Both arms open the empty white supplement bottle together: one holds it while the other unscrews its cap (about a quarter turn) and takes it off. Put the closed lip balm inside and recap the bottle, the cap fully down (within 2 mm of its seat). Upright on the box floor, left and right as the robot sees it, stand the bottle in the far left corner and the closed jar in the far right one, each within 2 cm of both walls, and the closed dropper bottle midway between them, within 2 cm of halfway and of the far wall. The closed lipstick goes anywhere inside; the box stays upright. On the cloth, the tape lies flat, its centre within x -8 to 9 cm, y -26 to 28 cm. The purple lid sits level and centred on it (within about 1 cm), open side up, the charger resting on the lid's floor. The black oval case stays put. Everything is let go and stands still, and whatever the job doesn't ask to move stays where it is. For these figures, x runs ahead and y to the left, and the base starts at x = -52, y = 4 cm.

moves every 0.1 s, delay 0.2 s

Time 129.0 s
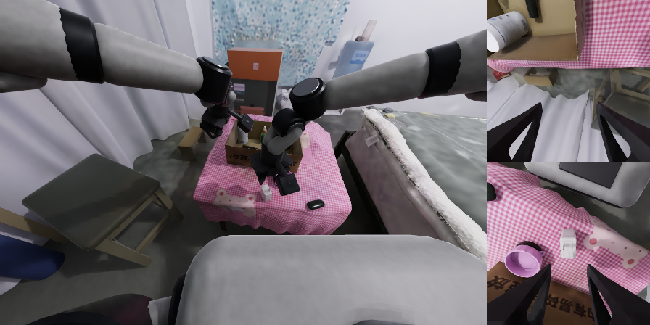C546 R522592315501600500405501470044e591502283 L479571357475590537467528410068e442496273

R500502500
R500502500
R500502500
hold
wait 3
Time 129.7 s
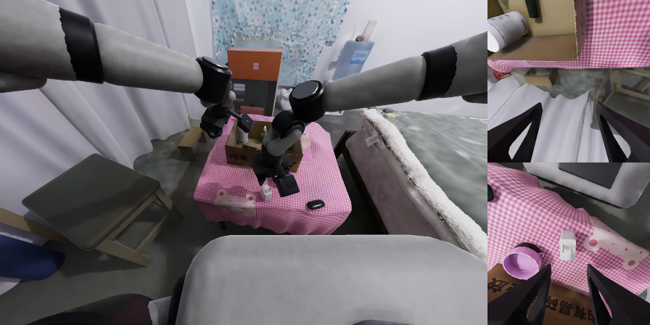C546 R522593315501600500405501470044e591502284 L479571357475590537467528410068e442495273

hold
R500507499
R501513499
R502522498
R501526498
R500525498
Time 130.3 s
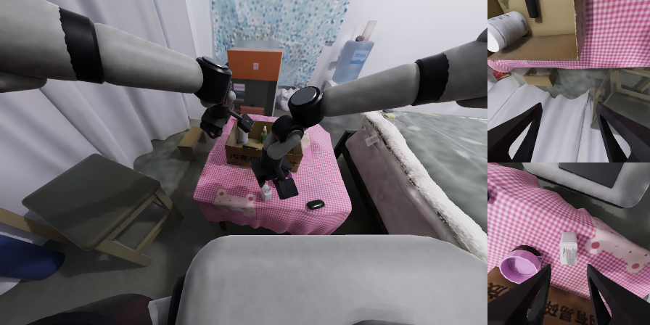C546 R523598315501600501405501470044e591505285 L479571357475590537467528410068e442495273

R499522498
R499513500
R500509499
R499503500500500501460
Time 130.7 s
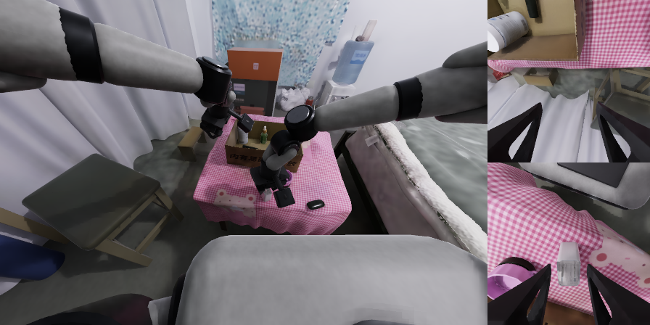C546 R523607315501600500405501470044e590509288 L479571357475590537467528410068e442495273

R499501500500500501460
R500500500500500500470
R501499500500500500477
R501499500500500500476
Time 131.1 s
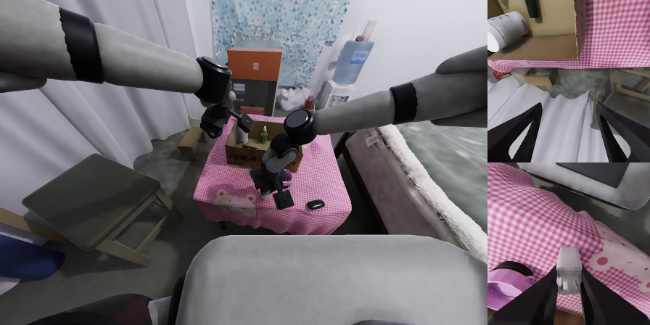C546 R523608315500600500405500470025e590510288 L479571357475590537467528410068e442495273

R501500500500500500475
R500500500500500500475
R501490500500501500490
R501481501500503500490
R508467508500508499490
R512457514501511499490
R520462521501513500490
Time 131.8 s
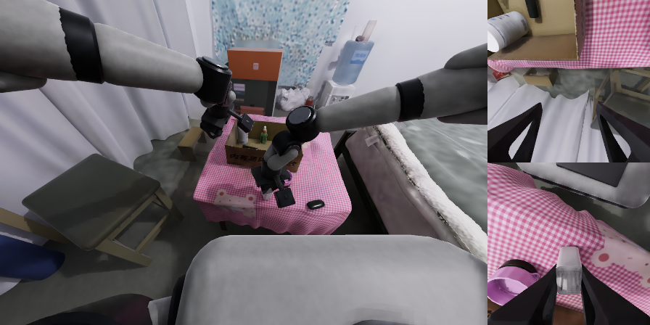C546 R524603316501600499403500475025e592507286 L479571357475590537467528410068e442495273

R525473523501514500490
R524483520500513499490
R522484520500512499490
R519484519500511500490
